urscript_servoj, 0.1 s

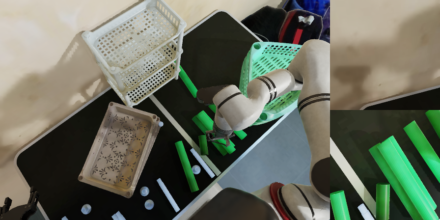R joints 48 72 -122 -123 -97 -105 291, 191 -236 164, -9 -11 -99, -53 -84 14, 37. L joints -9 -112 44 115 128 90 -149, 423 335 249, 79 -21 -58, -27 -96 -2, 63. Camera 190 5 908, 25 -21 -95, -64 -77 0
servoj([0.8324, 1.2577, -2.1250, -2.1438, -1.7012, -1.8336, 5.0866]) # right
rq_move(105) # right
servoj([-0.1602, -1.9591, 0.7742, 2.0048, 2.2358, 1.5770, -2.5972]) # left
rq_move(0) # left

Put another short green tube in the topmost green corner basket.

servoj([0.8819, 1.3743, -2.2043, -2.1373, -1.7782, -1.8279, 5.2003]) # right
rq_move(108) # right
